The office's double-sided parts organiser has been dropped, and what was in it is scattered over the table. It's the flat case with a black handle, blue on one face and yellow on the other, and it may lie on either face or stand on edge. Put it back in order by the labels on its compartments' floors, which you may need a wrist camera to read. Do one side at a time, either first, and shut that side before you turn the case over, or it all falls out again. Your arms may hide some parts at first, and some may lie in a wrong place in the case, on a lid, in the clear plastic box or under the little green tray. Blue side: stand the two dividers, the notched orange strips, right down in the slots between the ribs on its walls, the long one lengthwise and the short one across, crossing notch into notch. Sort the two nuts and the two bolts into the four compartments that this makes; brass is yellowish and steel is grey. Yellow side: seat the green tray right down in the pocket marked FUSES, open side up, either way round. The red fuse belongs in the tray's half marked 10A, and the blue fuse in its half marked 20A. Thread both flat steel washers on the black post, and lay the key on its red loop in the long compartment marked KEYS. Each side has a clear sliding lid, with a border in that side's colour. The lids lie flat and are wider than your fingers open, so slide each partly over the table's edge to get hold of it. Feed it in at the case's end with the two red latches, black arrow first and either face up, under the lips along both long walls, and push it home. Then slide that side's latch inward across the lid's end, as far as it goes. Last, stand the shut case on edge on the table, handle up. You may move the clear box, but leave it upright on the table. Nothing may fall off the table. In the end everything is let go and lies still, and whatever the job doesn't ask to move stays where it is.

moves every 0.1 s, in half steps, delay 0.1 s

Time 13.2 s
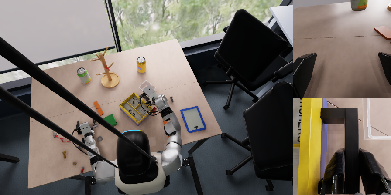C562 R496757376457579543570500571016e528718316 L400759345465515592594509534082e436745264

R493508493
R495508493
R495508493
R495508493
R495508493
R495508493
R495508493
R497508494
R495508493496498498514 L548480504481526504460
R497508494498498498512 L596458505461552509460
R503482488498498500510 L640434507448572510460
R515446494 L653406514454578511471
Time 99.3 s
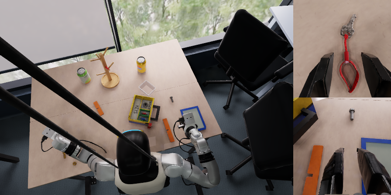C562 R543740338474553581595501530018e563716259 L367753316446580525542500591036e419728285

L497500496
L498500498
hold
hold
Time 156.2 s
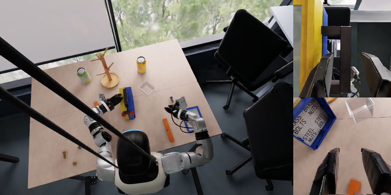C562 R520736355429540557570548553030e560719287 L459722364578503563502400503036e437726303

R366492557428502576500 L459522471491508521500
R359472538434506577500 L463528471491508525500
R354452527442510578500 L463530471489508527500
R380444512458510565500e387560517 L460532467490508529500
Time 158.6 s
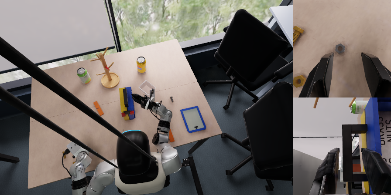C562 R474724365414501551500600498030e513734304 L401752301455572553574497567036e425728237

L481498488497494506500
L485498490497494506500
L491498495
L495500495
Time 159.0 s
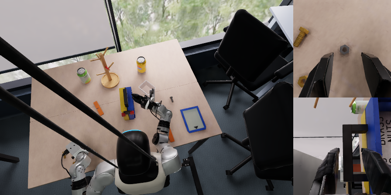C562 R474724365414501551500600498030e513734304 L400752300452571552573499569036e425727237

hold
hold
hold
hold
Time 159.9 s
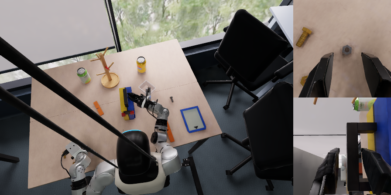C562 R468722366413501549500600499030e511732306 L399752299451571551572500569036e425727236

R460502497
R476500499
R490498501
R500496502
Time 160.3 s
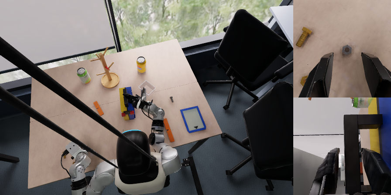C562 R462723366413502549500600497030e508732305 L399752299451571551572500569036e425727236

R500496500
R500496500
hold
hold
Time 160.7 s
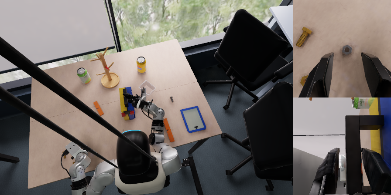C562 R462723366413501549501600498030e508732305 L399752299451571551572500569036e425727236

hold
R500500500500500500471
R500502500500500500471
R500500500500500502483
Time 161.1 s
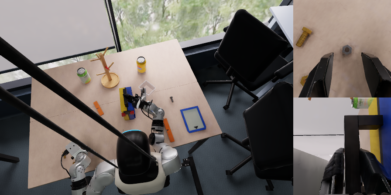C562 R462723366413502549501600498017e508732305 L399752299451571551572500569036e425727236

R500500500500500500485
R500502500500500500485
R500502500500500500485
hold
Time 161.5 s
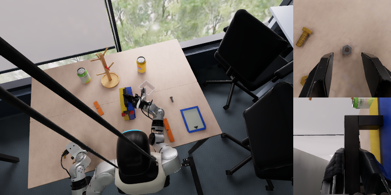C562 R462723366413502549501600499016e508732305 L399752299451571551572500569036e425727236

R498484498501502494490
R498466496501504488490
R499462492503510472490
R501462488506514463490
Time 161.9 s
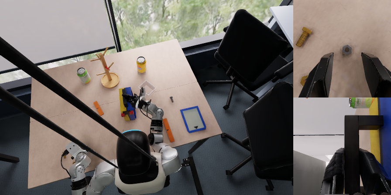C562 R461722365414509550509600497016e506732305 L399752299451571551572500569036e425727236

R501470490511518457490
R495476487511514455490
R493486489512514453490
R497498492508514451490
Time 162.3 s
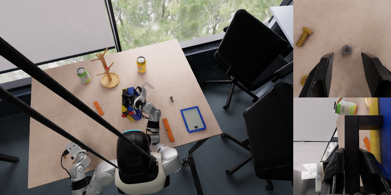C562 R462721363424531558535593497016e501730304 L399752299451571551572500569036e425727236

R497508494506514450490
R498512496506514448490
R502518498504514448490
R506524499504516448490
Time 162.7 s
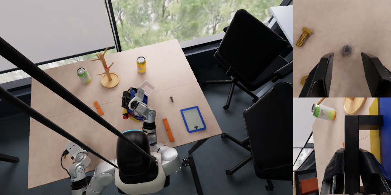C562 R462725362442551563562578493016e498728303 L399752299451571551572500569036e425727236

R510532499500516448490
R510538499498516447490
R516544502496516447490
R518546502496514447490e479488493
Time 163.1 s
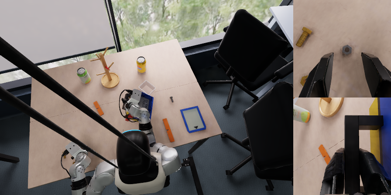C562 R464732362465567565581557485016e496727303 L399752299451571551572500569036e425727236

R526552503494516445490e481488494
R530556504492516445490
R541562507492518445490
R544560505492516445490
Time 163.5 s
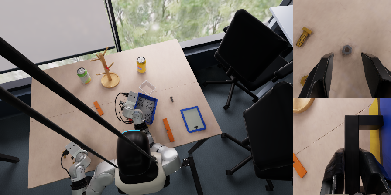C562 R468743361491578562593530476016e494726302 L399752299451571551572500569036e425727236

R542558505494514451490
R540558505493514455490
R528540505497510471490e492494497
R517524506502506482490e491496495
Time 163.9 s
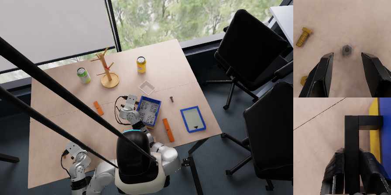C562 R473755361514581556595504470016e494725302 L399752299451571551572500569036e425727236

R511512505505504493490
R509514505505502495490
R510510503
R508506501
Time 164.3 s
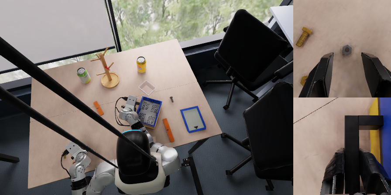C562 R474757361519580557595500468016e493725302 L399752299451571551572500569036e425727236

R506506501
R506506501
R506506501
R506506501
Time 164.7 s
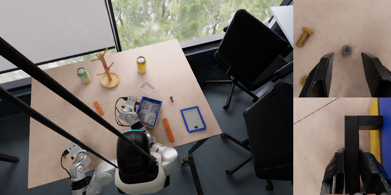C562 R474757362519579558595500468016e493725302 L399752299451571551572500569036e425727236

R506506499
R506506499
R506506499
R506506499
R506506499
R504506498
R504506498
R504506498498502498514 L490520513500512500500
R504506498498502498512 L479542524500524500500
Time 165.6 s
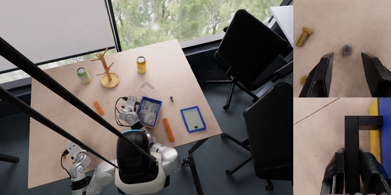C562 R474758362519579558595500468017e493725302 L399752300452571551573500569036e425727236

R501482492498502498510 L478552517498522500500
R494460485 L485548508496514502500
R492438481 L493538505498508500500
R490430483 L497530506
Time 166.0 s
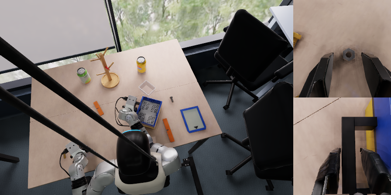C562 R475754361521579558594499467027e492725301 L396760302458572555580500560036e425728237

R491452487 L498518504
R497478492e485488492 L500506502
R498492496e489494493
R500494498
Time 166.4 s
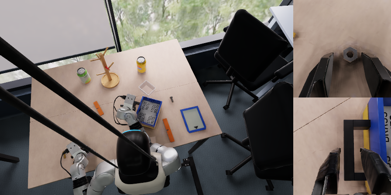C562 R473748358520580557595500468027e490723301 L396763302459572556580500560036e426729237

R504494502 L500498504
R504494500 L500498504
R502494500
R498494500
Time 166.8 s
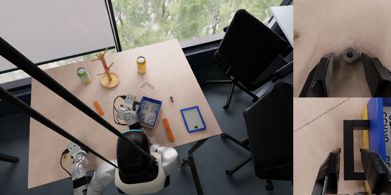C562 R473747359520579558594500467027e489723300 L396763302459572556580500560036e426729237

hold
hold
hold
hold
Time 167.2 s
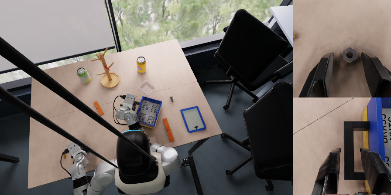C562 R473747359520579558595500467027e489722300 L396763302459572556580500560036e426729238

L500500500500500502464
L500500500500500502464
L500500500500500500478
L502500500500500500485
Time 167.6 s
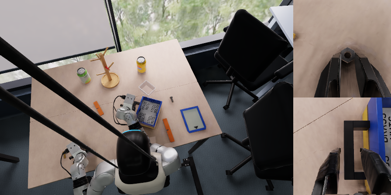C562 R473747359520579558595499467027e489722300 L396763302458572556580500560016e426729238

L502500500500500500485
L500500500500500500485
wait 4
R504466535517484524500 L506474503502502498490
R506430569537470547500 L509450505502504496490
R549420578547468562500 L541452527508524485490
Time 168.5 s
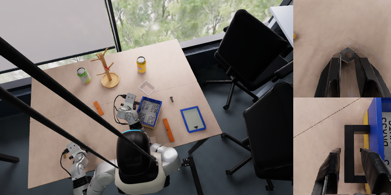C562 R474744362514577563595507470027e491724301 L396761303459571557581499559016e426729238

R581432562547472564500 L569472546513540473490
R619460530540486551500 L605482563518560464490
R636474508535496540500 L628478572519574460490
R639486484531500524500 L643472569514584463490
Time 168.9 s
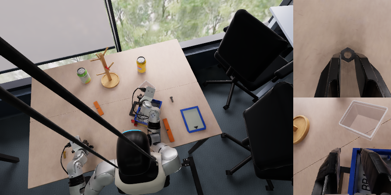C562 R492737373486559580590542485027e505731304 L408755312486570570592483536016e421727241

R646488477531504514500 L649468564512586469490
R642490460530504500500 L651466552509588479490
R643490453529504489500 L652464544506590485490
R635488435527496473500 L651466534502590498490
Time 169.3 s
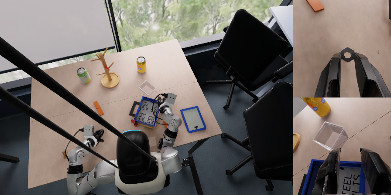C562 R519737368487545588587547488027e522739296 L434747325535561571593467482016e414725254

R632484425525492463500e633504395 L650470530499590508490
R608484408516474450500e640476376 L623484515494574515490
R583484397509460441500 L592500505492556517490
R533498395492442445500 L570508500492544519490
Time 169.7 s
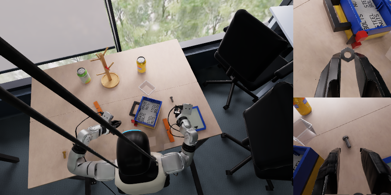C562 R541738353490540591597524500027e544739279 L459739332563560549573473438016e412721277

R502514398480438451500 L568500508496542520490
R491506437483458472500 L589498517500554530490
R501496474493482487500 L610498525503566541490
R510488497 L619512528506574551490e604410627
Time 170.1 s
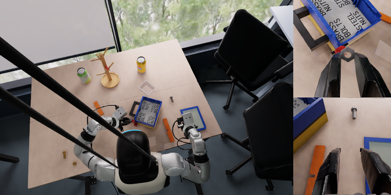C562 R541741338473554580595503531027e557728263 L475736334568568528552483417016e419716294

R516492498 L611528529505572557490
R518494498502504496500 L583538528504558547490
R518494498502506496500 L561536527506544537490
R514496500 L543528527507534529490
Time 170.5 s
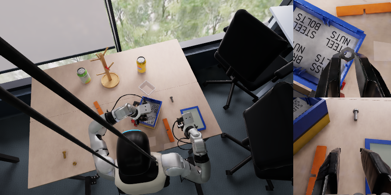C562 R541740338472553580595502532027e558728263 L496739337554584503514495401016e439702312

R508498499 L549518526509536525490
Re507490495 L529506524508522517490
Re506490497 L507498523507508509490
L494490519
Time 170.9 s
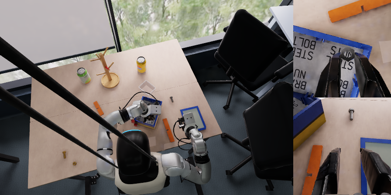C562 R543740338475553581595500530027e558727262 L503744338542591495495497400016e451698315

R494500501 L501488512
R496502500 L503486510
L503486510
L503490508
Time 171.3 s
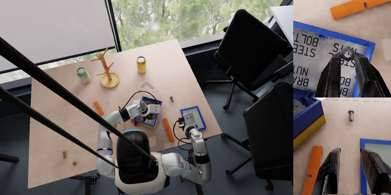C562 R543740338474553581595500530027e558727262 L502743339541591496495498400016e452697315

L501494506
L502496502
L502496502
hold
